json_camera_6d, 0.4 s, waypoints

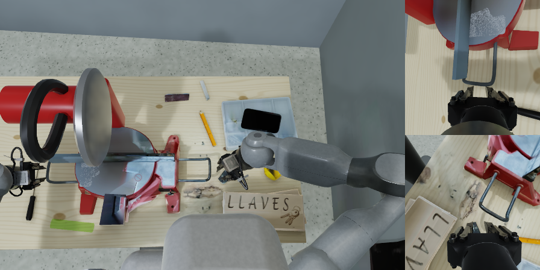R 65 143 1244, -29 35 89, -49 -85 17, 30. L -567 137 1232, 8 2 100, 7 100 -3, 32. Camera 1294, 2 -36 -93
{"right": {"position": [0.065, 0.143, 1.244], "rotation": [-0.819, 0.388, -0.424, -0.493, -0.853, 0.172], "gripper": 0.030}, "left": {"position": [-0.567, 0.137, 1.232], "rotation": [0.994, -0.073, -0.076, 0.071, 0.997, -0.027], "gripper": 0.032}}

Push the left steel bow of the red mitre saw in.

{"right": {"position": [0.065, 0.143, 1.244], "rotation": [-0.818, 0.389, -0.424, -0.494, -0.852, 0.171], "gripper": 0.030}, "left": {"position": [-0.503, 0.137, 1.233], "rotation": [0.993, -0.058, -0.107, 0.056, 0.998, -0.026], "gripper": 0.030}}
